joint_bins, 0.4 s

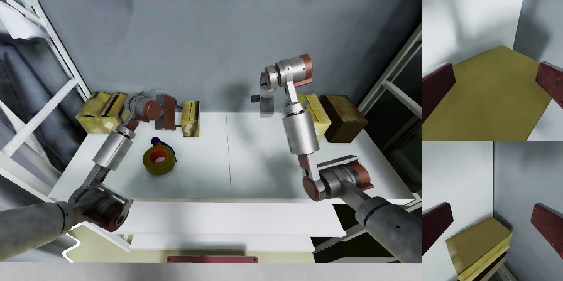R joints 154 -99 -103 -68 -15 97 -75, 710 -225 179, 62 -22 -75, 77 -1 64, 84. L joints -125 -101 113 -76 -9 68 -109, 749 160 63, 59 -37 -71, 77 -1 64, 84. Torso joints 207. Base. Head 0 48. Camera 63 3 660, 67 0 -75, 0 -100 0

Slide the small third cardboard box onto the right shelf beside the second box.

128 128 128 128 128 128 128 255 125 114 149 148 120 104 115 255 128 128 128 128 128 128
